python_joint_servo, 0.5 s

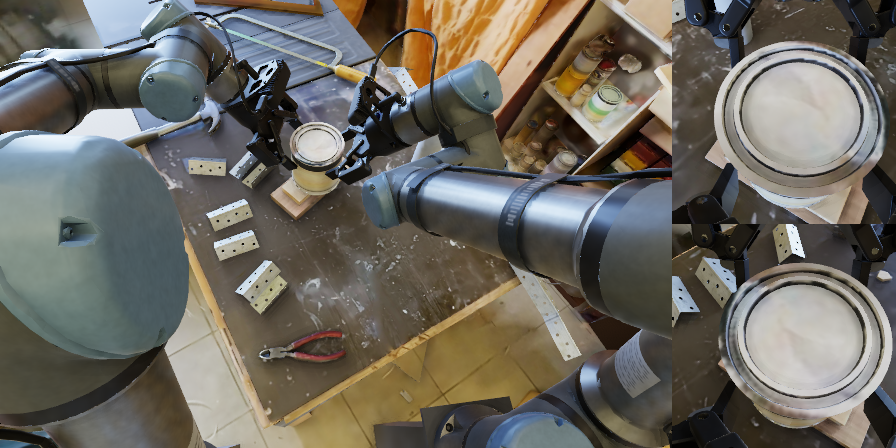R joints -71 -106 -124 -13 120 -45, 534 -95 122, 21 60 -77, 94 -33 0, 83. L joints -92 -116 -96 -73 52 111, 557 -29 121, -21 -61 -77, -95 32 1, 82. Camera 81 -4 760, 43 -11 -89, -12 -99 6
right.servo_j([-1.243, -1.851, -2.159, -0.227, 2.103, -0.789])
right.gripper.move(0.083)
left.servo_j([-1.598, -2.018, -1.671, -1.270, 0.911, 1.941])
left.gripper.move(0.082)

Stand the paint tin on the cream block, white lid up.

right.servo_j([-1.238, -1.902, -2.143, -0.189, 2.105, -0.785])
right.gripper.move(0.050)
left.servo_j([-1.590, -2.052, -1.659, -1.255, 0.911, 1.951])
left.gripper.move(0.050)
